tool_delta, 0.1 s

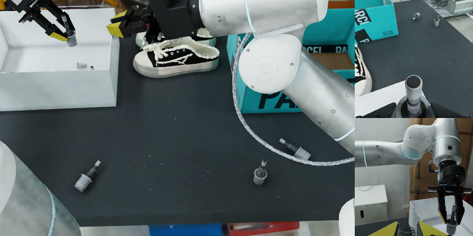R -119 444 621, -92 34 21, 23 0 97, 15. L -274 584 786, 65 73 -20, -32 2 -95, 31. Camera 813, 0 75 66, 100 -1 0

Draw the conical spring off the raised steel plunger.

R500500500500500500496 L440480514499495499469
